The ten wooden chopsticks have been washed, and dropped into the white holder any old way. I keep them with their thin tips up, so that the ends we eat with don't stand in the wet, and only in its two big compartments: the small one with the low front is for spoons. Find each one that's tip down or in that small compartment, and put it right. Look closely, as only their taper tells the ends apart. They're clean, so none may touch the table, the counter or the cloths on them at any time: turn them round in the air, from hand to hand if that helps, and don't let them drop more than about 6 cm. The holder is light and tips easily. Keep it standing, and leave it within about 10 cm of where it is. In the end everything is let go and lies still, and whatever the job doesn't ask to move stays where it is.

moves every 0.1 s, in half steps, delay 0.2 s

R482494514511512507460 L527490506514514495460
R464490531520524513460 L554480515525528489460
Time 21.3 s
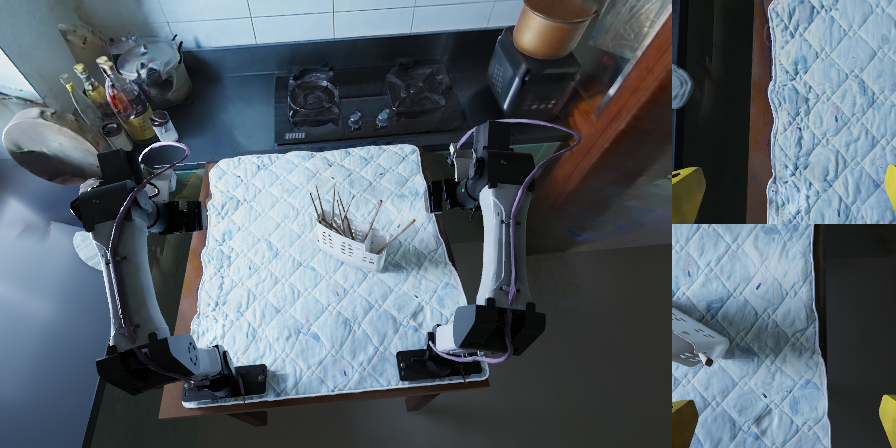C556 R562667379494590543599502510095 L409665365493588548599501511095

R427488540532532522460 L606466511545550484468
R401484547540536530481 L647450506560568481489
R389490546544534533490 L671446497569576479494
R388494550545534535500 L674442495573578478500
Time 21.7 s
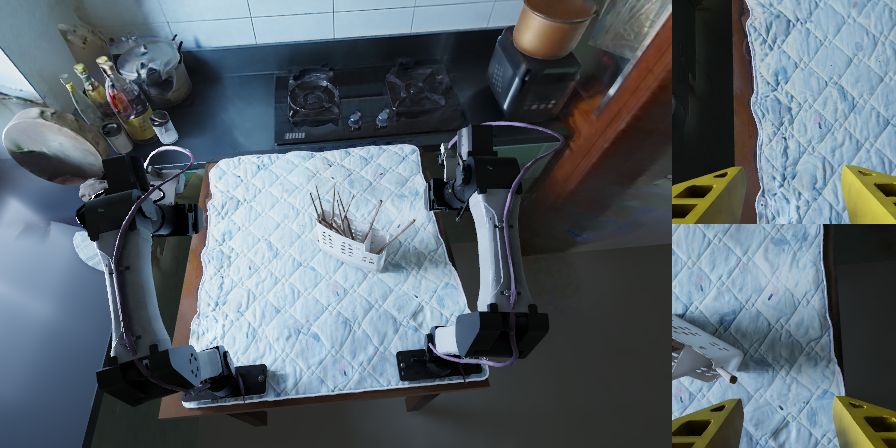C556 R554669381492588548600506505042 L417665366504583556600496499047

R395512545540530532500 L671452497573576476500
R396524539536526531500 L671458499573576476500
R422526525524518522500 L664474493568572475500
R443522513515510514500 L657482485563570476500
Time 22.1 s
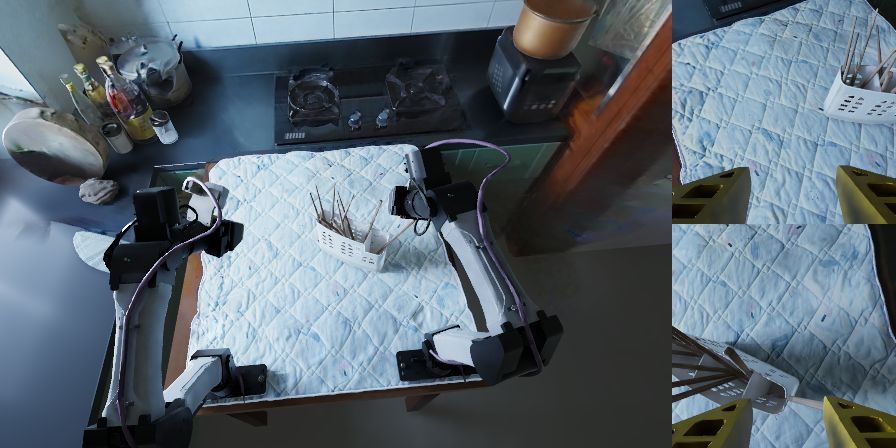C556 R534675383486579559598518500037 L444662362537560570591493458045

R474498514514508509500 L619496485543552481500
R491488514513508507500 L584504485526538486500
R497482514511508505500 L543488494517520490500
R497482512509506504500 L521482499512510491500
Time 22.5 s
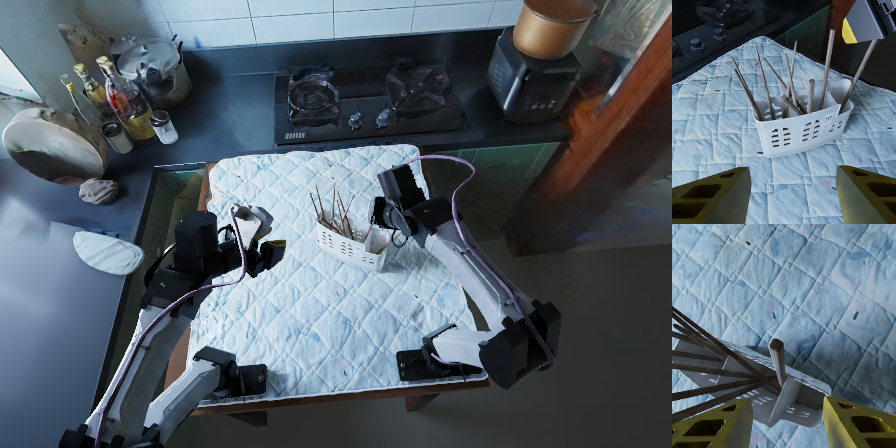C556 R525681383483576562597522499037 L467668357566542563570498428045

R498484508509506504500 L510478500510504492500
R500484508507504504500 L510482500508504494500
R501486506507504504500 L509488498505504495500
R501490504 L509488498505504495500
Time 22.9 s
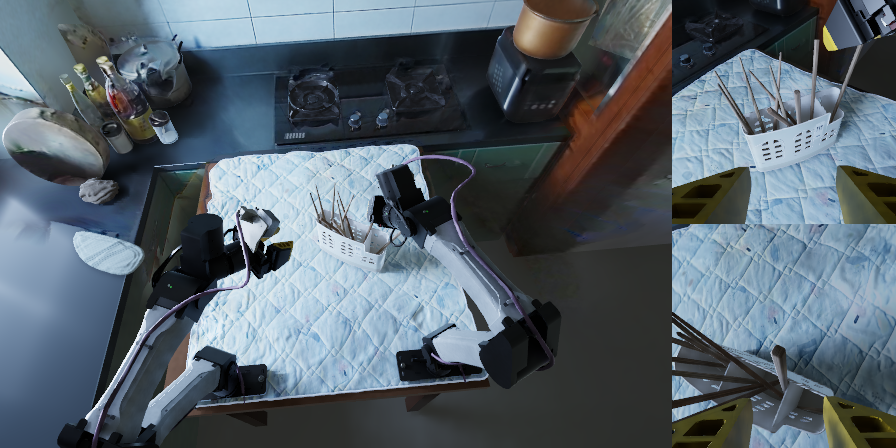C556 R524681384484575564597523497037 L470668358569538562567500426045

R500492502 L506490499503504497500
L504492499
L502496499
L500496498
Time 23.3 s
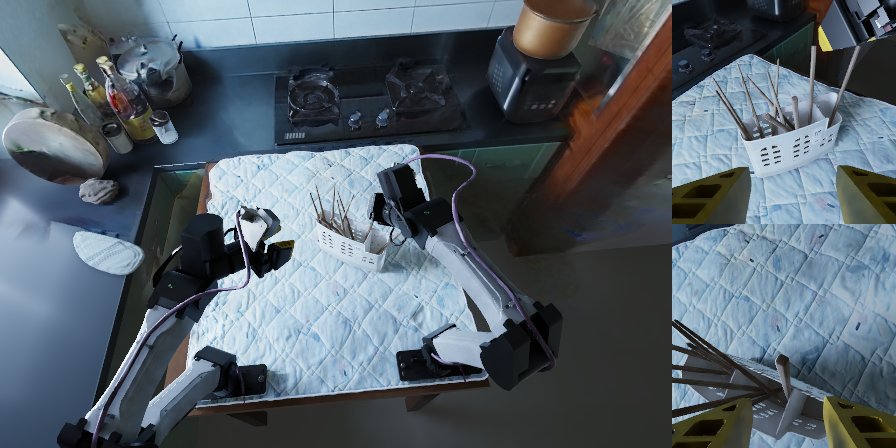C556 R524679385484573566597525497037 L471667358570536561566500425045

hold
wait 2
R493510519504498499500
R489518537510500500500
R486538552511500498500
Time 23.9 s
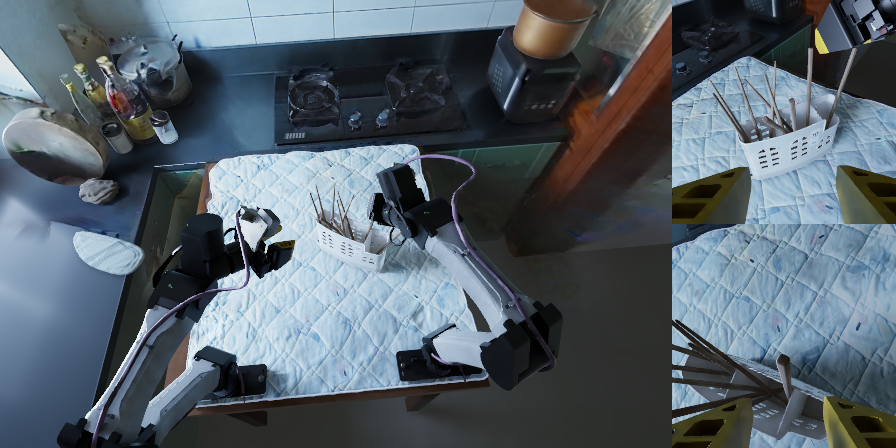C556 R524679385484573567597525497037 L471666358571536561565500424045

R484554560509500496500
R489548549503498495500
R495534538
R500514525502500499464
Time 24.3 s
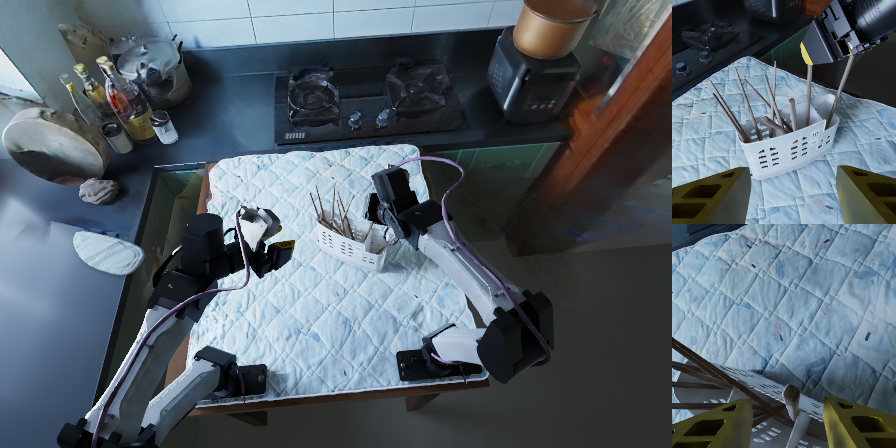C556 R522685390484571568597525497037 L471666358571536561565500424045

R503506515502500499464
R502508509500498498485
R501510506499498498493
R505506497495498497493 L481488483494496492500
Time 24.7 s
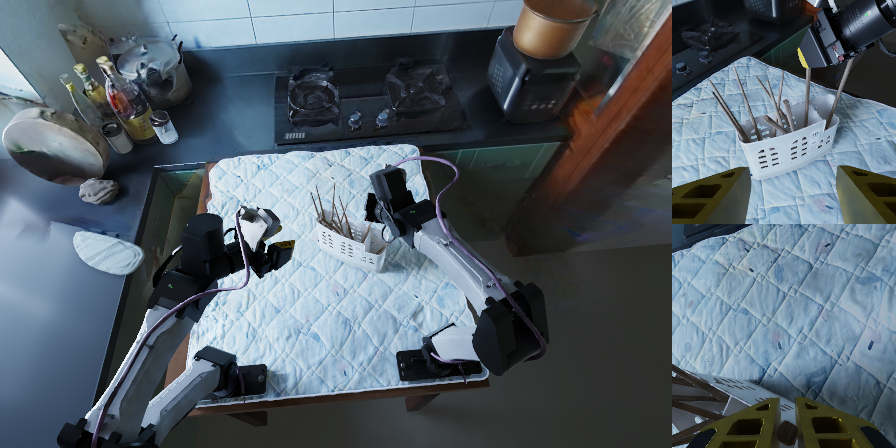C556 R522687393484570570597524497008 L471666358571536561565500424045

R509502488491498494493 L463480467485494486500
R511476488487496493493 L464466486478478464500
R515450489485496492493 L479458511470464446500
R515414495487496493493 L499472529462460436500
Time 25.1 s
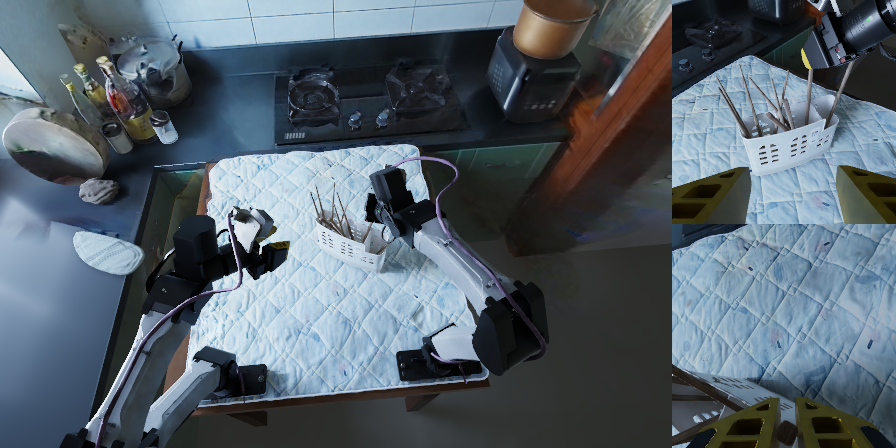C556 R522687393485571569597524497008 L467664356570534563568495427045

R515402495487496495493 L504484544456456432500
R514400495485496494493 L501494549454454432500
R514404493483496494493 L498498551454452432500
R510406494484494498493 L498498551456450432500
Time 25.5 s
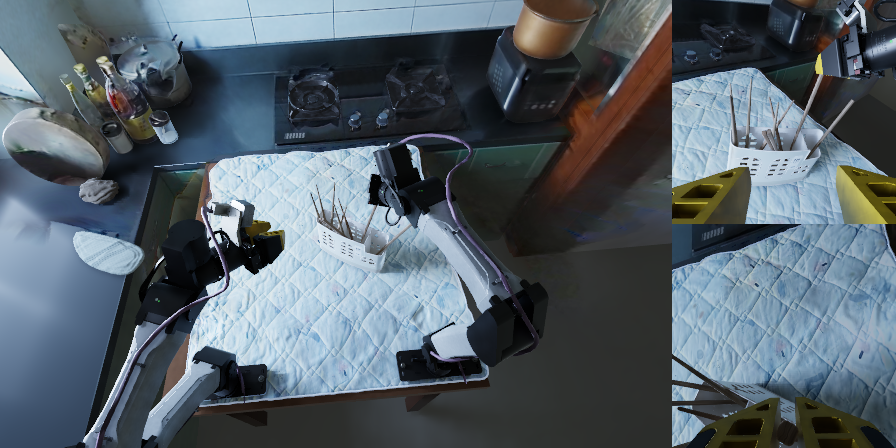C556 R523671395485571569597523497008 L467658357568525569573464442045

R508406494483494502493 L498496551456450432500
R499412498487496522493 L496496551458450433500
R490420500489498538493 L494496552458448433500
R489452493487502563493 L495494548458450433500
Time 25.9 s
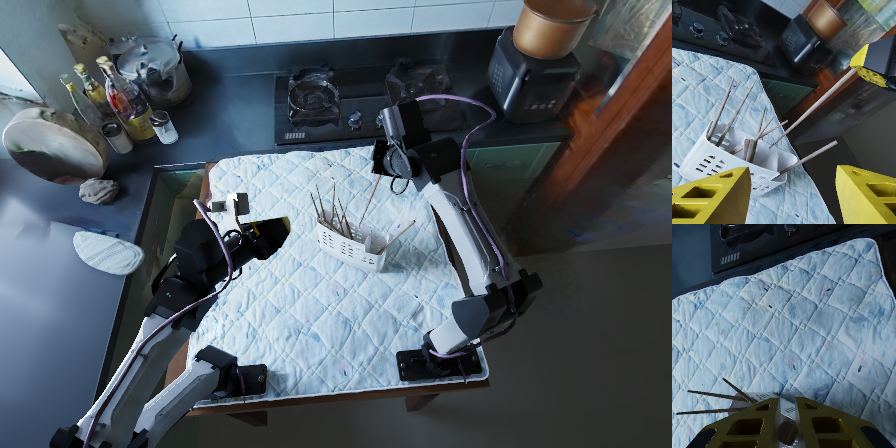C556 R524650399483569570596526497008 L470657362561522576565431467045

R486468491487506581493 L493492546458450433500
R487492485486508595493 L494484544460448433500
R487488478490508603493 L495476540462448434500
R486484474496510606493 L497478538464452436500
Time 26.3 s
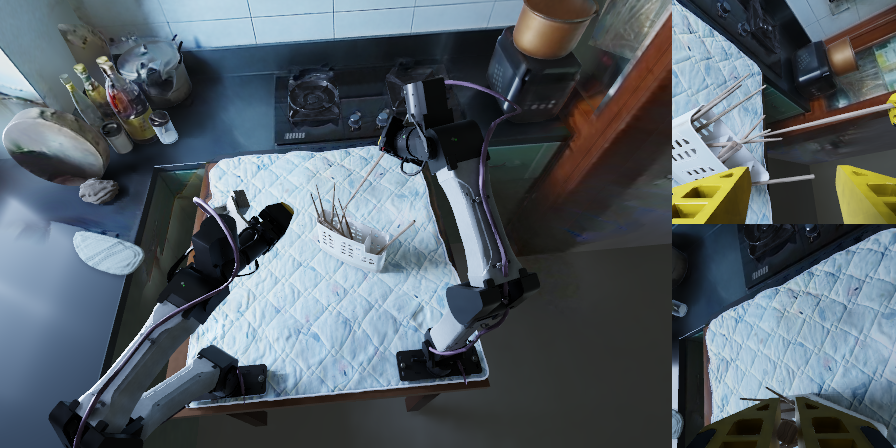C556 R525642401471566570588546492008 L471659367552524582549413495045

R483476476500512607493 L496482536465452438500
R477484476500512605493 L497492532469460450500
R477490476499512602493 L500498527472468461500
R477500476498510588493 L497500520481478475500
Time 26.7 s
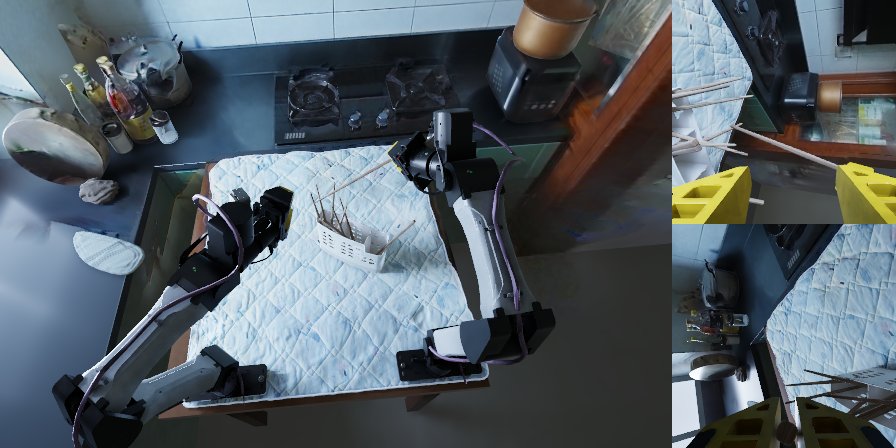C556 R527648396452554569556580477008 L473655372543526587519404519045

R479502477499510576493 L499500514489484487500
R482502481500504551493 L498502508493490494500
R484506482499500533493 L497506505496492499500
R488494491502498517493 L495506505498494501500
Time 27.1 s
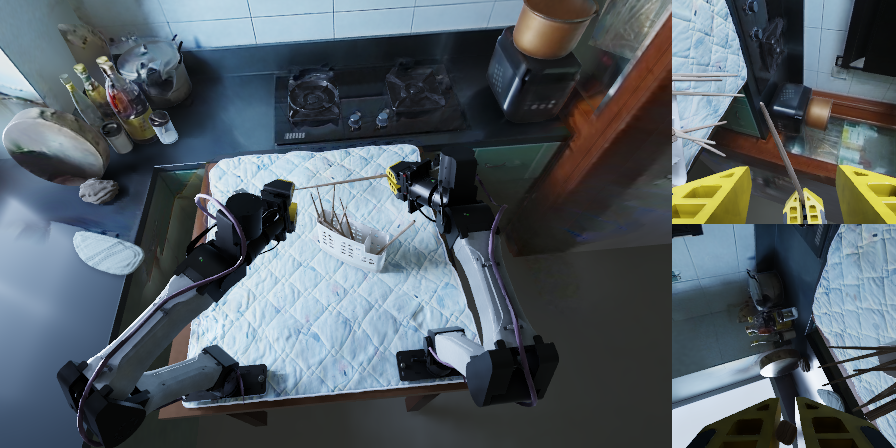C556 R525655391441535572516593467008 L475653375538528588500405530045

R489490493504496509493 L495508505498494501500
R491486496505496505493 L495508505497494503500
R493488494505496505493 L495508505497494503500
R493490494503494503493 L495506503
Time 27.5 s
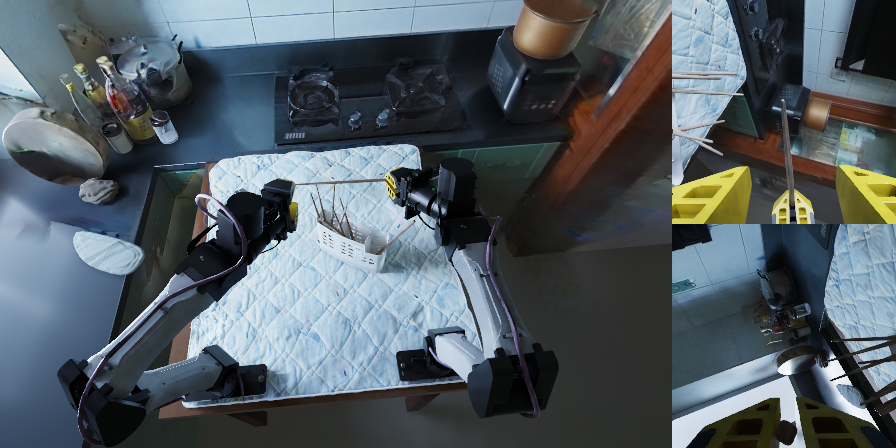C556 R525658390439529574503594465008 L475653376537528588498405531045

R493492494503494503493 L498502501
R493492494503494503493
R495494495
R497496497
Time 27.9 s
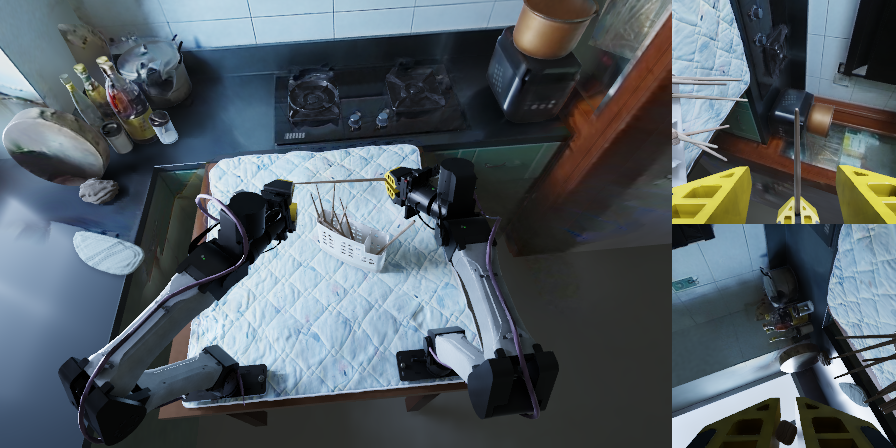C556 R524657390438528573502594466008 L474654376535530589499405532045

hold
hold
hold
hold
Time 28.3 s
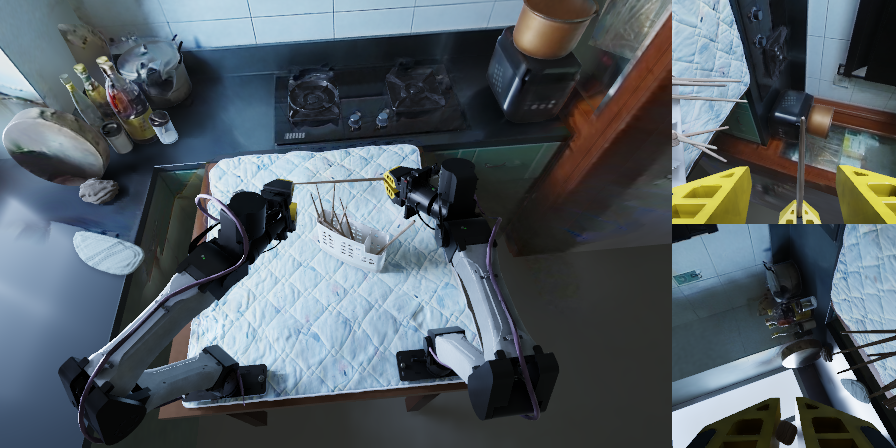C556 R524656389437526573502595468008 L474654376535530589499405532045

L510498519503508497500
L520496538506514493500
L527500560508516492500
L529502570510514494500
L526498555509512496500
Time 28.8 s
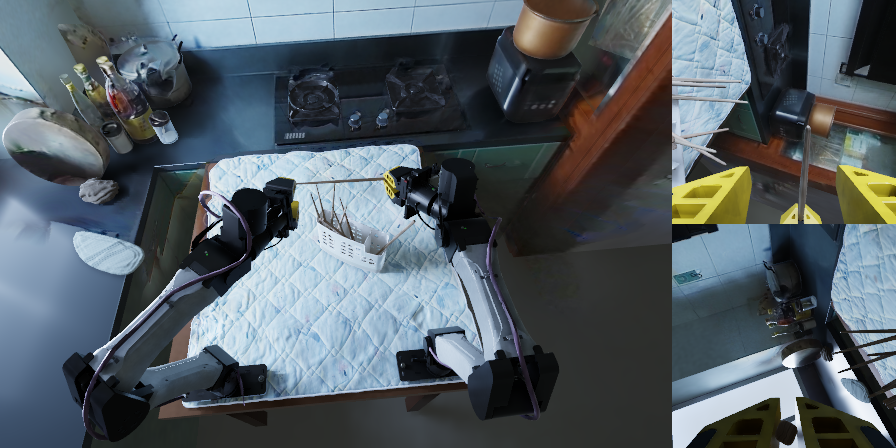C556 R524656389437526573502595468008 L475656379536531588498406534045

L522492538509508496500
L512478519509506496460
L506474510511504496460
L503478505509504498477
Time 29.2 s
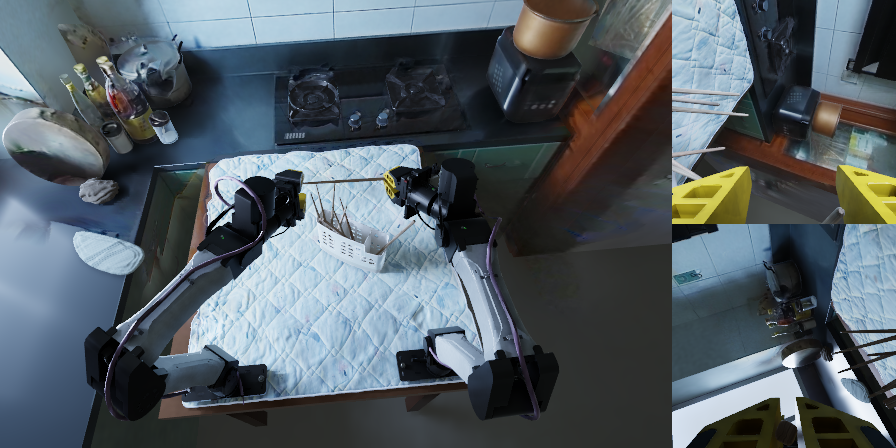C556 R524656389436526573502595468008 L478660388539532586499406535034

R502496500 L504496501504506499500
R504496501 L504496501504506499500
R502496500 L504496501504504501500
L504496501
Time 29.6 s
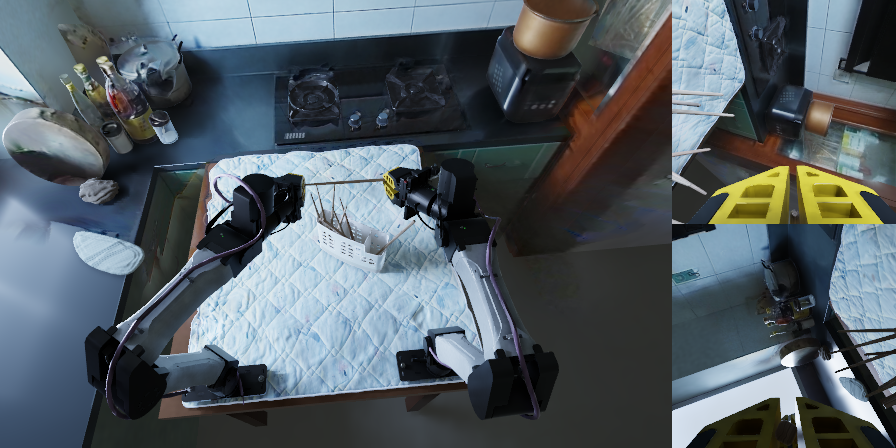C556 R523657389436527572502594467008 L478657389539529587497406533004

L504496501
L504498501
L504498501
hold
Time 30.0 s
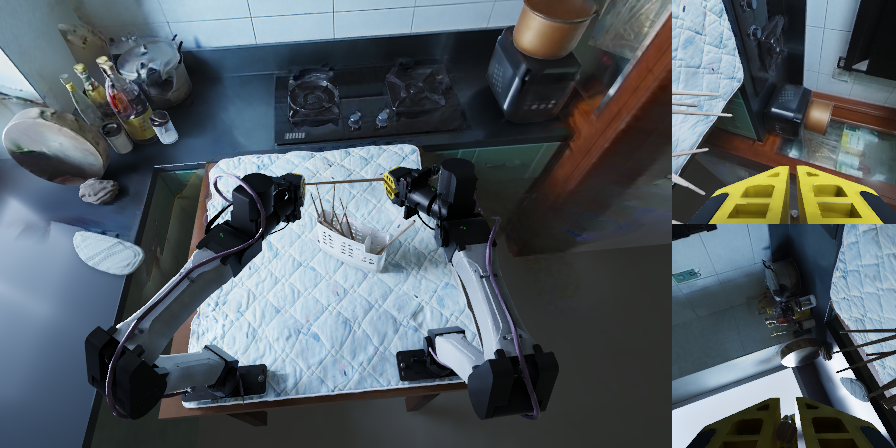C556 R523656389436526572502595468008 L478657389540528587498405532004

hold
hold
R500500498498500500537
R500500498498500500537
R517496473496498499527
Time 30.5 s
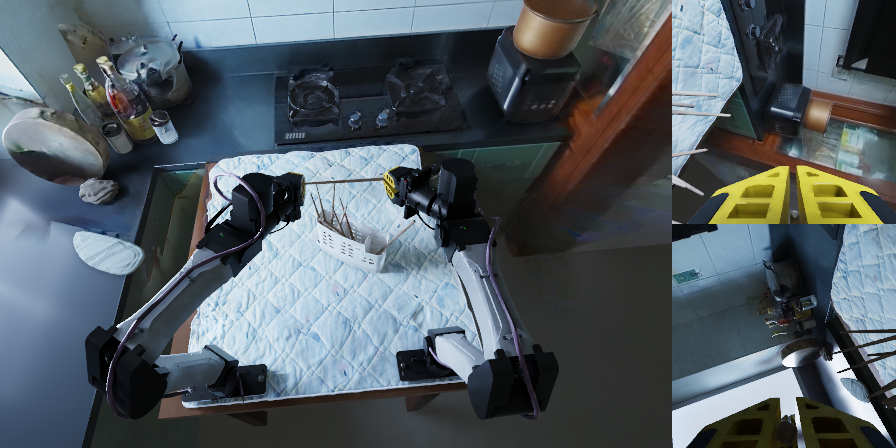C556 R524656389436526572502595468008 L479657389540528587498405531004

R533490446496496499500 L496508501
R543480438500496498500 L494512501498504516497
R539476437505494495500 L496514501500510533497
R520494457510488482500 L496500507507520557497
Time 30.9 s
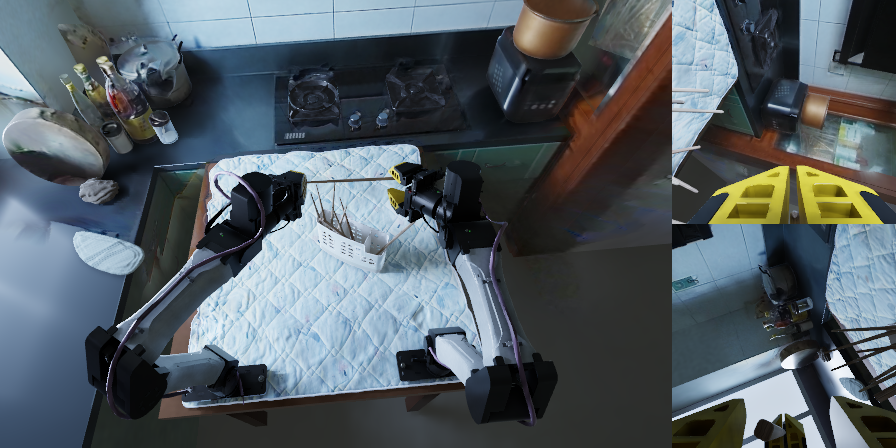C556 R528656386438528573501594465044 L479655389542526587499404529004

R510520476513486470500 L494478517513528575497
R512550482524480442500 L493452523521532585497
R523568483535476420500 L495446521524534590497
R530584485538476408500 L502454517523534594497
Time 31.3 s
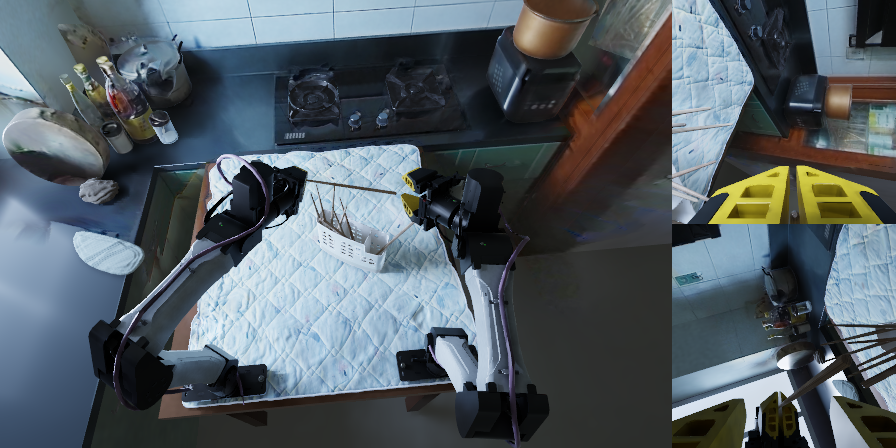C556 R532653380439528574506595469044 L480655391543532585520405525004

R534596485539478404500 L505464515521534595497
R536604488538480406500 L509470512518534597497
R537608490538482408500 L512472509518532597497
R537614490535484414492 L515476506518532597497
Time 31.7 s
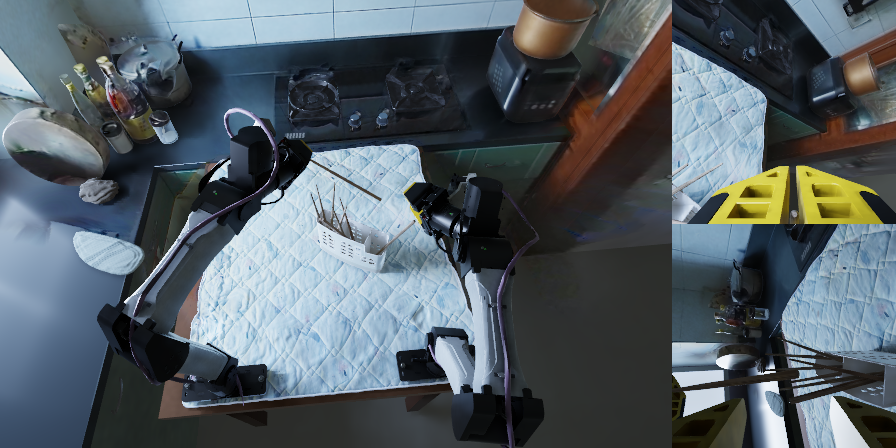C556 R537663378445539574548587490044 L482641397543536583563422501004

R535612492531484421492 L518480500518532597497
R524588493523488444495 L522480501522530591497
R514564495515490462500 L524478504527526586497
R508534502511494478500 L525486506529520568497
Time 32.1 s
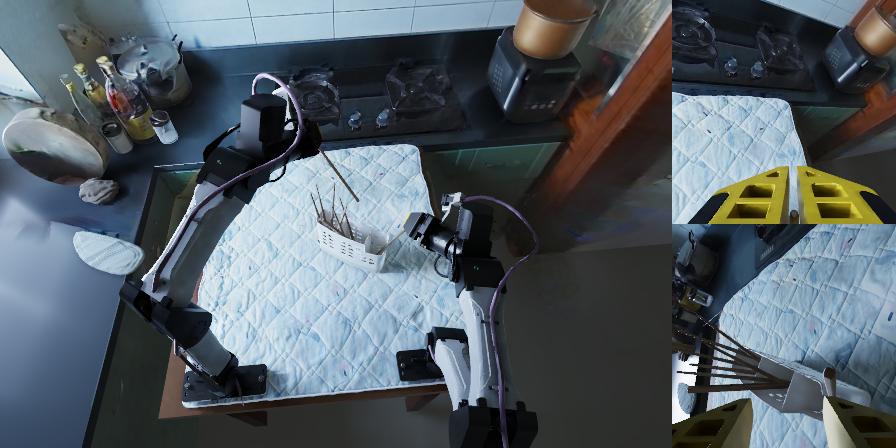C556 R541681374456548576577564504036 L487632400542541581587456477004

R503516505509496488500 L526494510529514552497
R503508507508498492500 L519532508521506534497
R501506504505498495500 L516558512517502516497
R501508504503498497500 L505586503506498510497
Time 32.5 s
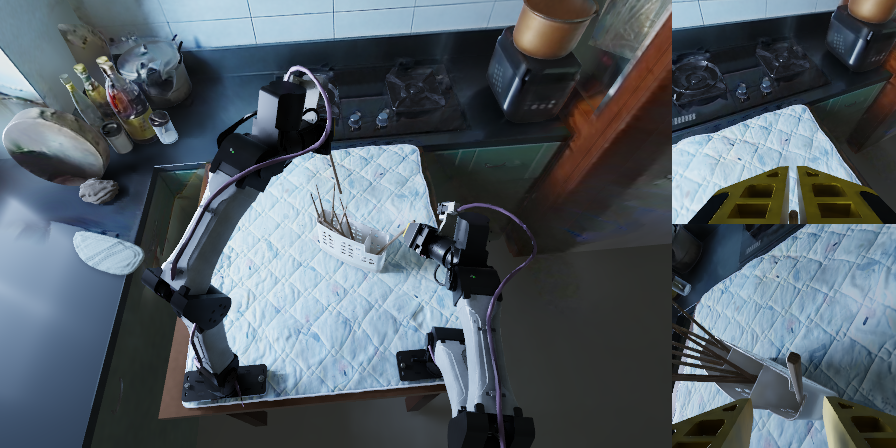C556 R543686373460549577583555508036 L494628401541540582591488461004

R500510502 L497570495506496501497
R500508502 L490528489509494496497
R500506502 L487506485507494496497
L486482489509494496497
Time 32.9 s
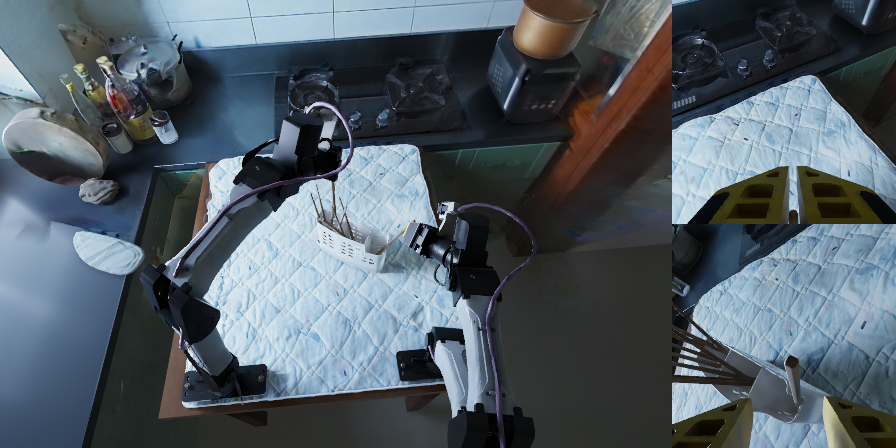C556 R543686374460549578584554509036 L496650402538549579591496459004

L488474491507496496497
L489474493507496496497
L489476493505496497497
L489478493505496497497
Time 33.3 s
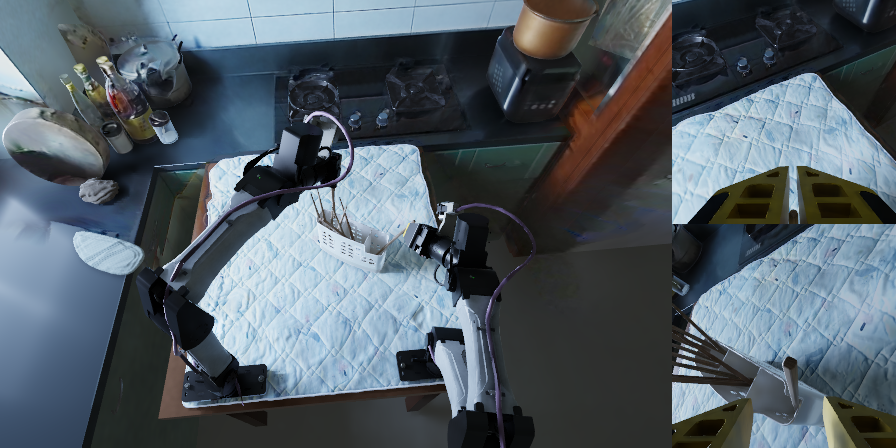C556 R543687374460549578584553510036 L495652401538547579591496459004

L488480491505496497497
L489480493505496497497
L491486496
L496496499
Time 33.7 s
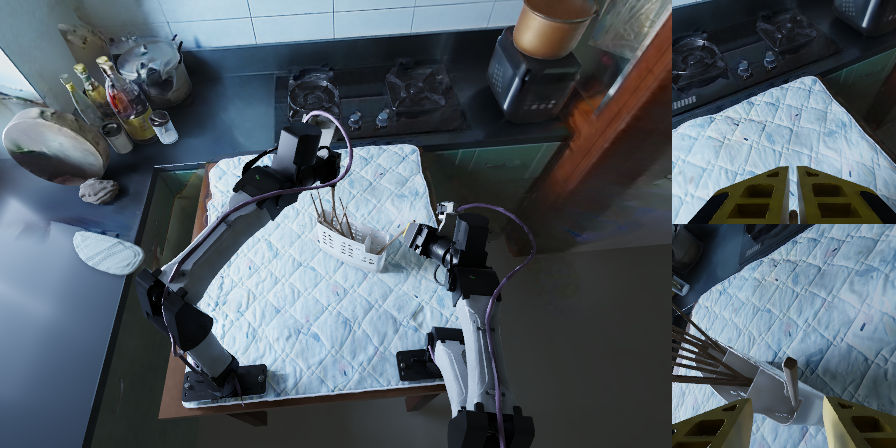C556 R543687374460548578584553510036 L495650401538546580591496459004

L500504502
L501506502
L502506500
L502506500
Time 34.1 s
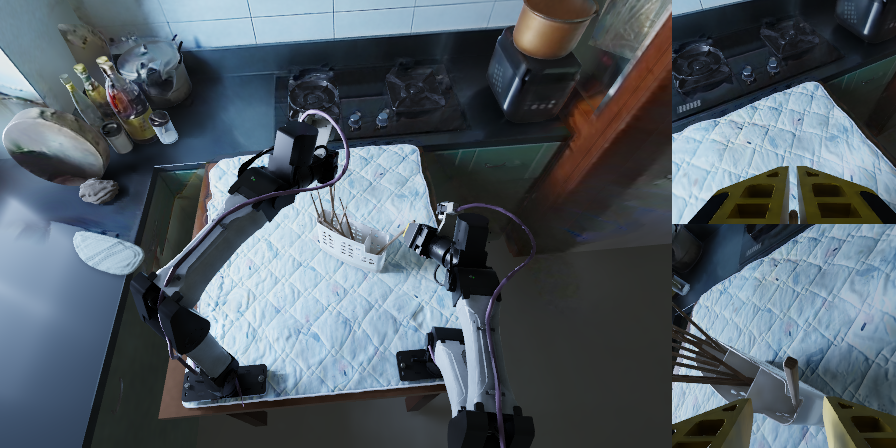C556 R543687374460549578584553510036 L494648400538544582592496460004

L502506500
L502504500
L502504500
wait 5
L506516508503498495497
L513532513509496490497
L512564511508496492497
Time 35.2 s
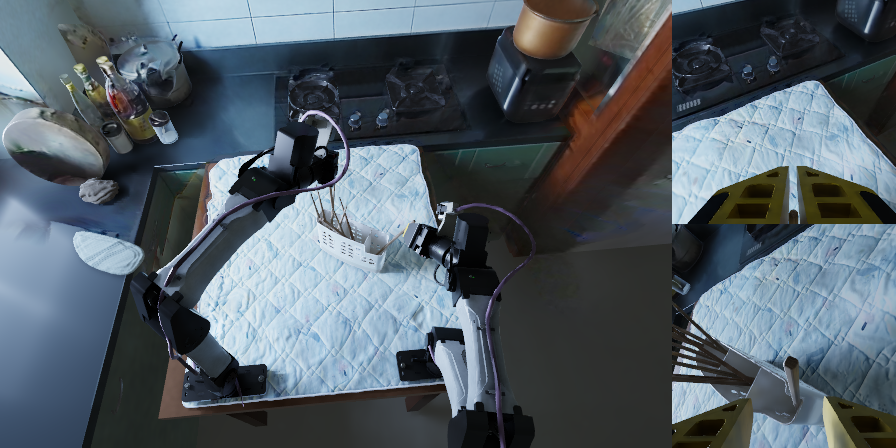C556 R543687374460549578584553510036 L494649400537545581592496460004

L509570506510498492497
L504568501510498492497
L502562499510498492497
L499544496507498496497
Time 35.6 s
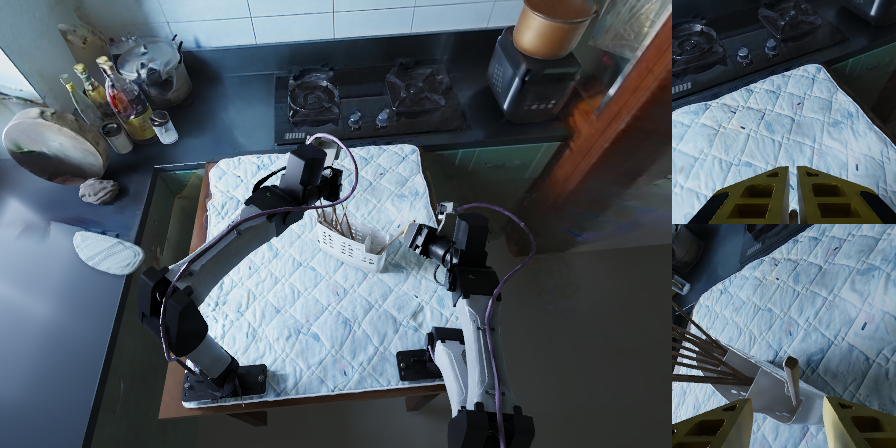C556 R543687374460549578584553510036 L496667401536547580592495461004

L497530495505498497497
L496498499505498497515
L498484501507498496515
L488464483502500499518
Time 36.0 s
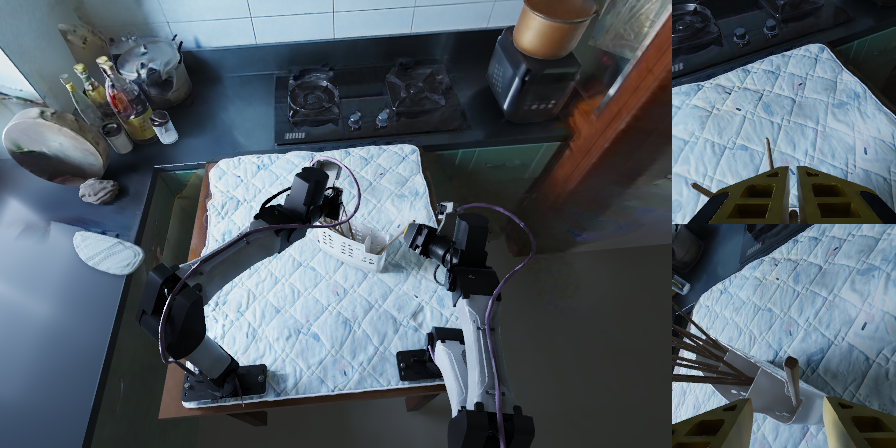C556 R543687374460549578584553510036 L495680399536549580592496461005

L478456462497500503507
L454444442498502501500
L438436432500502500500
L433448443502500499500
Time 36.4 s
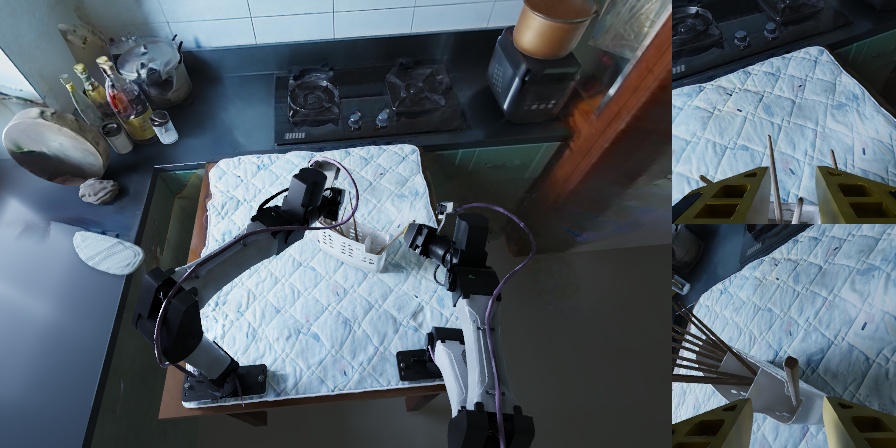C556 R543687374460549578584553510036 L494677397536548580592495461023

L440474457500498500500
L462506479495498505500
L482522490492500506500
L491522494492502506500
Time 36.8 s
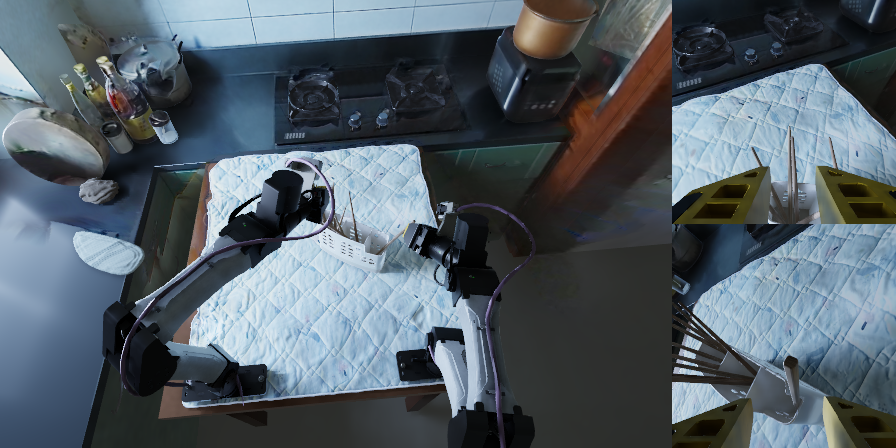C556 R543687374460549577584553510036 L486665389537542583592494462023

L493516496495502505500
L493512496495502505500
L495510497495502505500
L495508497497502503500
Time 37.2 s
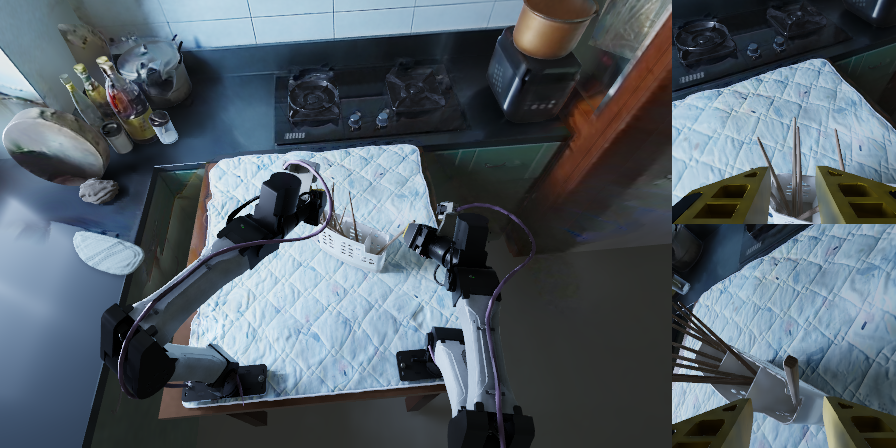C556 R543687374460549577584553510036 L485666388536543583593494463023

L496506499
hold
hold
hold
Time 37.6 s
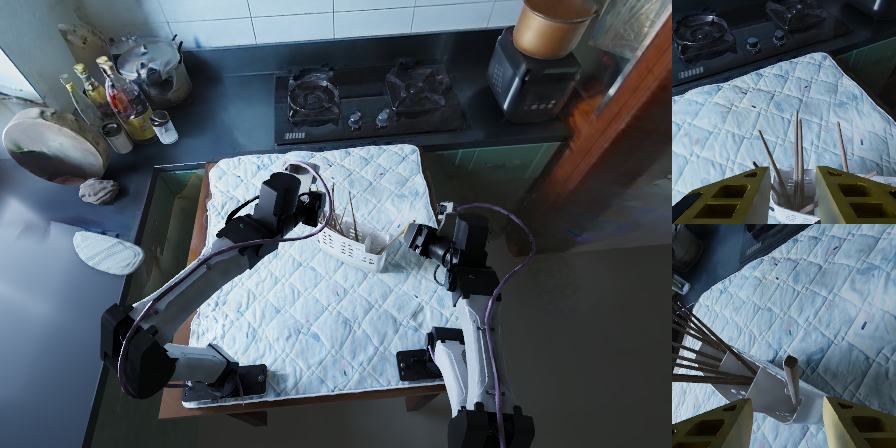C556 R543687374460549577584553510036 L484668388536545581592495462023

hold
R498504518
R495508538500504498500
R490516553500504498500 L500496500
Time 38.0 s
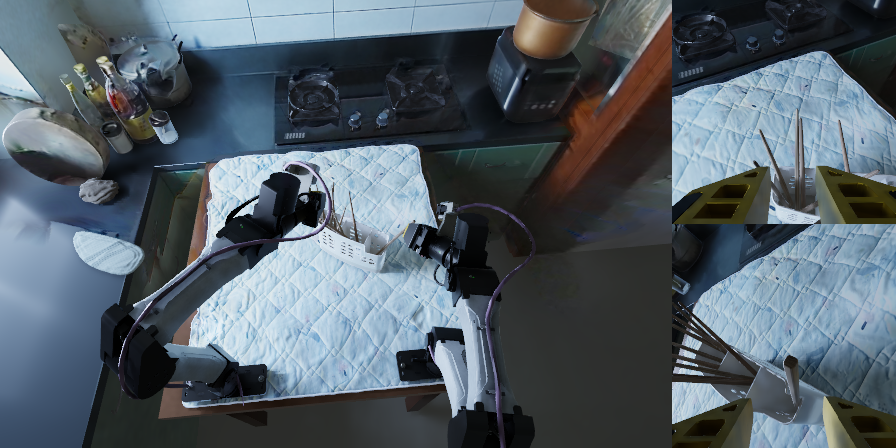C556 R543687374460549577584553510036 L484668388536546581592495462023

R486518560503504497500 L500496500
R491510549505504497500 L500496500
R495502538507504497500
R500490525509506498464
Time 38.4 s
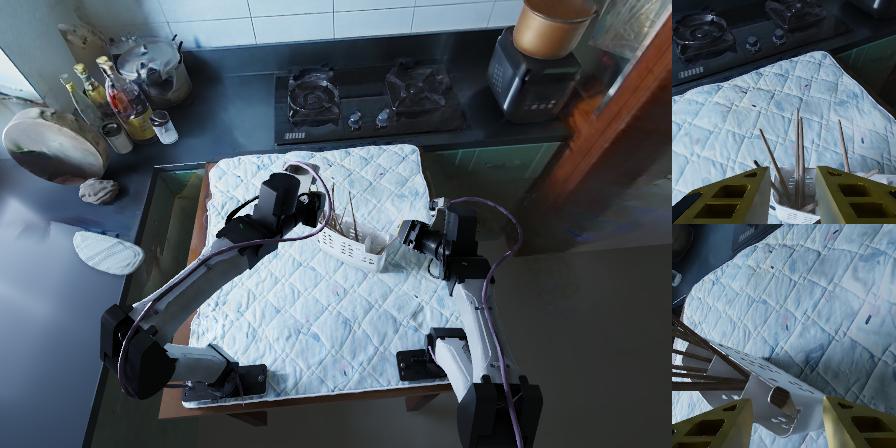C556 R540692379459553574584554508036 L484668388536546581592495462023

R502482517513504499464
R503482513511504498485
R504486509508504500493
R508488500503506495494 L489490477495496495520
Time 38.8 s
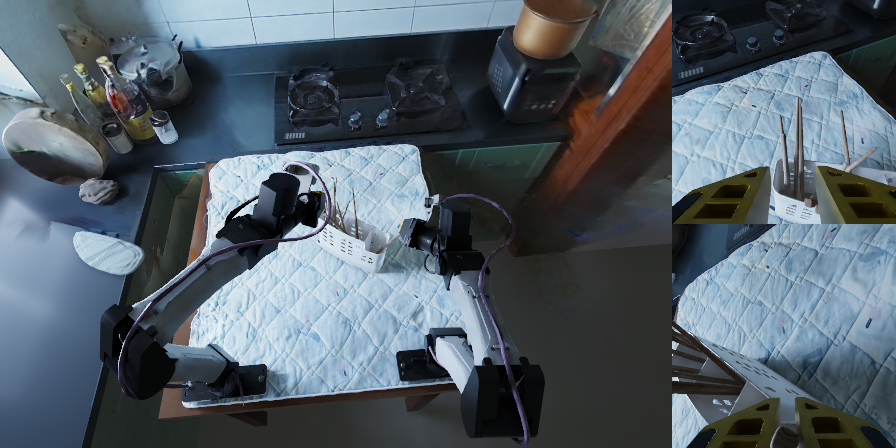C556 R539695382459555573584553507008 L484668388536545581592495462023

R512488491499506487494 L478482454490494489520
R514464491497508477494 L479474450485486466511
R516440493497508469494 L484474461480480446500
R515406499501506459494 L493488478474476436500
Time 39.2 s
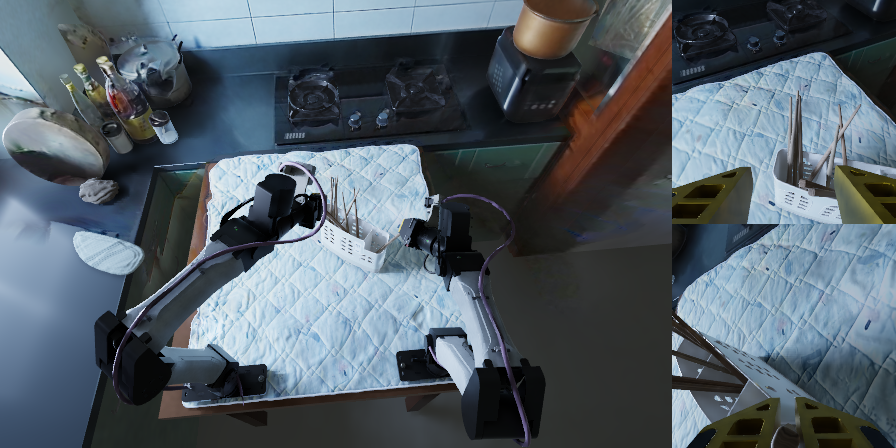C556 R539694382461555574585552506007 L482665385537545582593491463043

R514388503503504453494 L497502487468474433500
R512386503503504451494 L498504489469474431500
R512390501504504449494 L494498490470472427500
R511398498502504449494 L492488492472470426500
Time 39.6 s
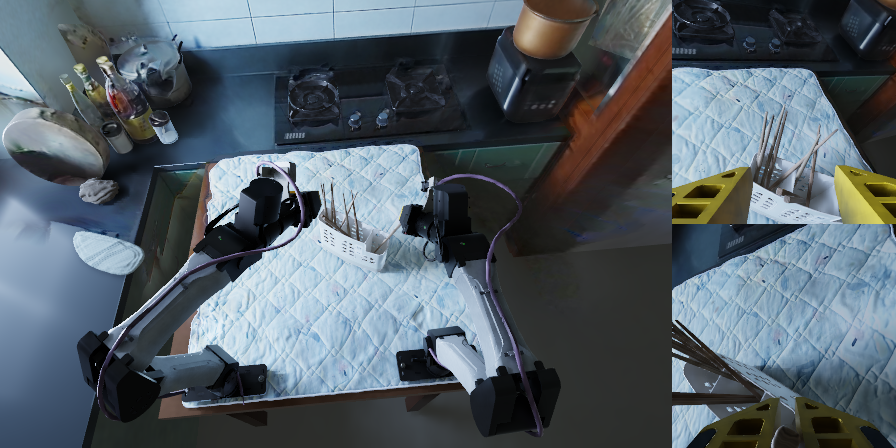C556 R538678383470559575592538507007 L480661381539541583589462476043

R511402498502504449494 L493482496475470424500
R502404499499502459494 L493482496477470425500
R497406497500500467494 L493484496476470427500
R494412499496500493494 L491484496476470427500
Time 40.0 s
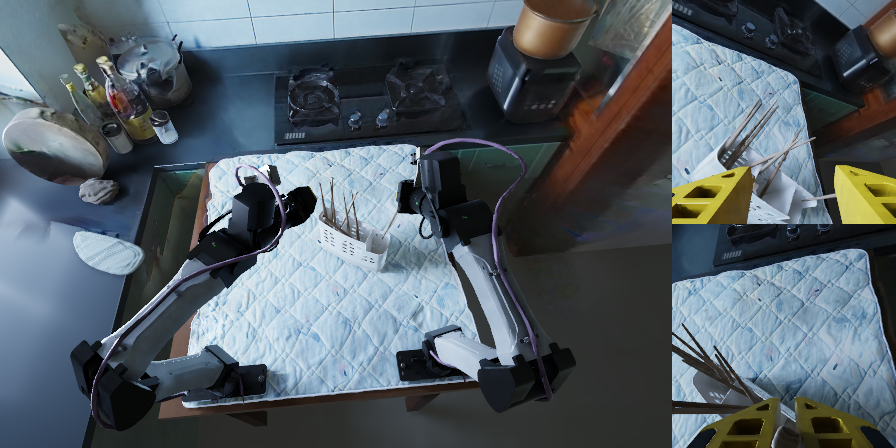C556 R535660385480561577598518511007 L479659379540538583574433495043

R489418502490498516494 L490482498476470427500
R497430505483502547494 L490484498476470427500
R501438513479504573494 L488486497476468427500
R507454514477506589494 L488488497477470431500
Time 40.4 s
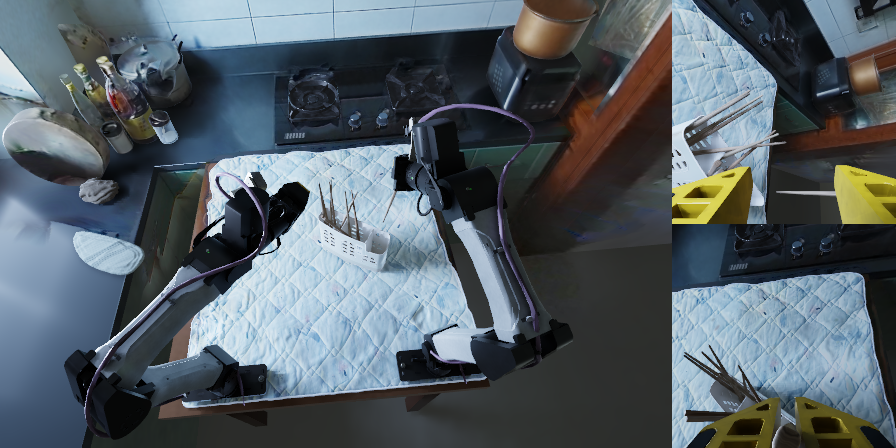C556 R532645387481561577598514513007 L478657377541534585550414510043

R501464515478506595494 L488488497478470435500
R491476512479506598494 L490490500482476446500
R484480515483506599494 L494492499486480456500
R476496515485508599494 L498496500490486471500
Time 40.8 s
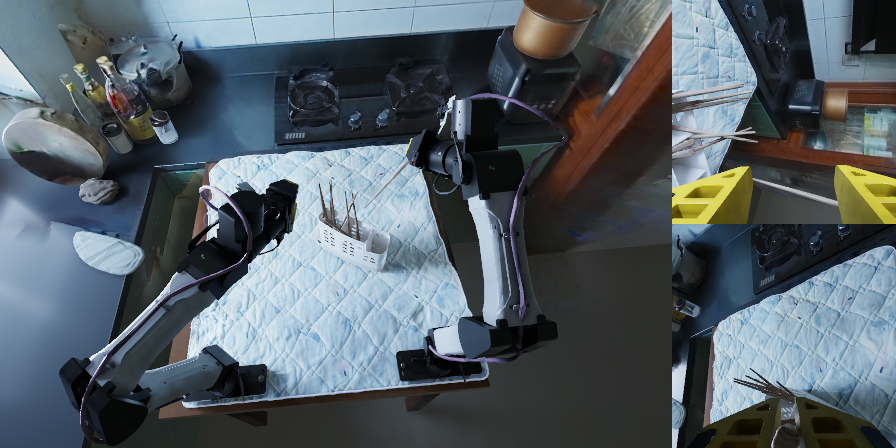C556 R538638392464557574584554499007 L475654376539529587515404526043

R471498510489512598494 L502498499494492482500
R457500498492512597494 L502500500496494491500
R448498494496514596494 L501502502499496496500
R441506488497514583494
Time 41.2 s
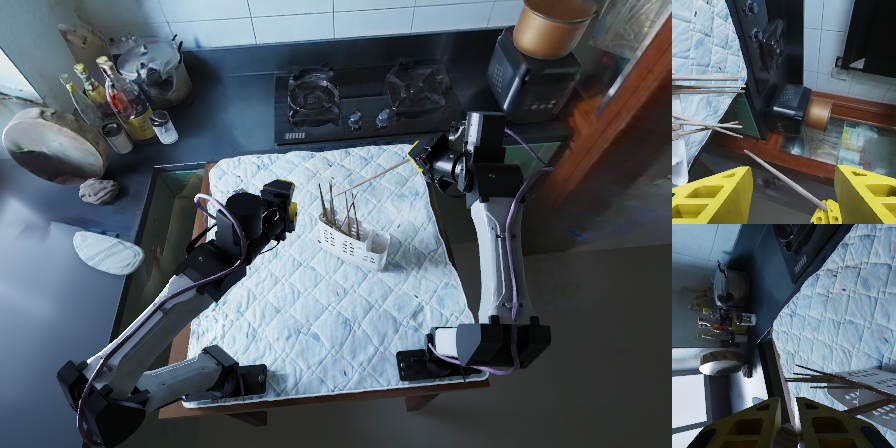C556 R536646394447547570549585481007 L475653375538528588500405531043

R434512485495510573494
R444508485499504549494
R462508489499502529494
R484490498505504514494
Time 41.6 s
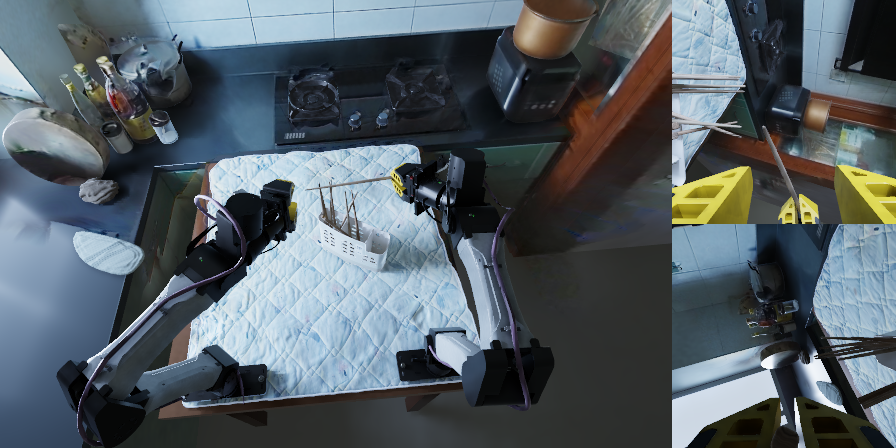C556 R526657390436533569513594468007 L475653375537528589498405531043

R495482503509504506494
R501476504512504503494
R503478503510504500494
R502482500510504500494
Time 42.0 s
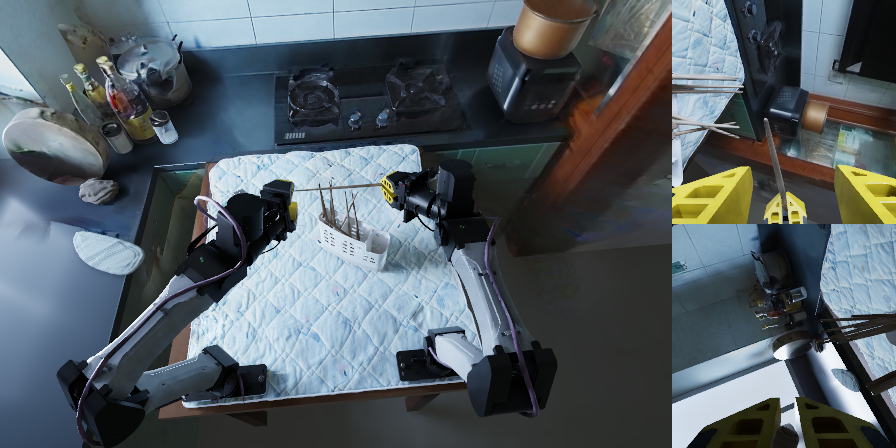C556 R522659388433529569504593465007 L475653376537527589497405530043

R502482500508502500494
R502484500508502500494
R501490502
R501494502
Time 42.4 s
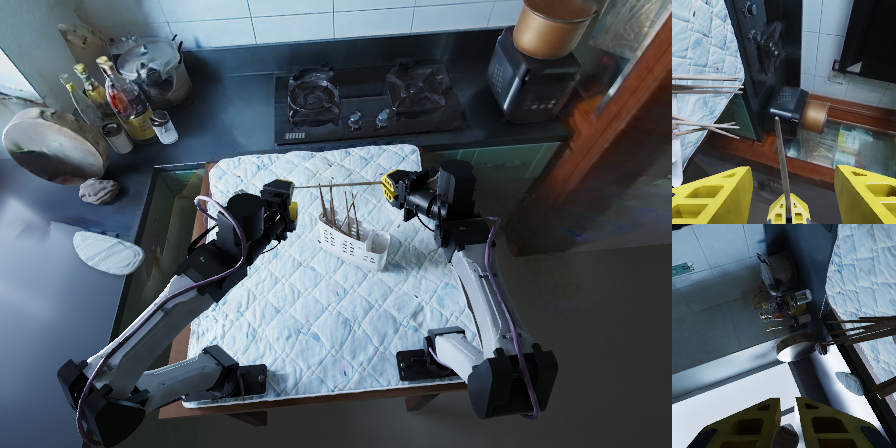C556 R523658388434527570504594467007 L475653376537527589497405530043

hold
hold
hold
hold
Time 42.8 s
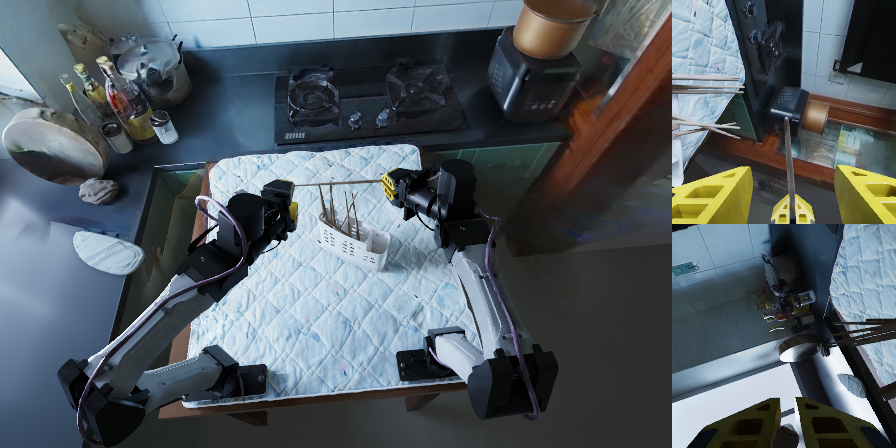C556 R523657389434526571503595469007 L475653376537528589497405531043

L510500511501506496500
L517500523503510495500
L522510546504514493500
L523518561504516493500
L523518561503512495500
L525512551505510497500
